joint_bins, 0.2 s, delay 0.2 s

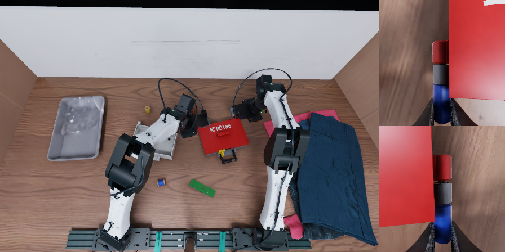R joints -4 144 127 -68 -16 -108, 504 -240 49, 10 28 -96, 96 23 17, 12. L joints -28 128 93 -32 12 49, 444 -9 50, 27 -35 -90, -95 -24 -19, 13. Camera 41 18 876, 45 -1 -89, 0 -100 1

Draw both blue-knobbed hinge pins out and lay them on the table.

126 130 132 126 128 126 10 130 126 125 129 129 130 12
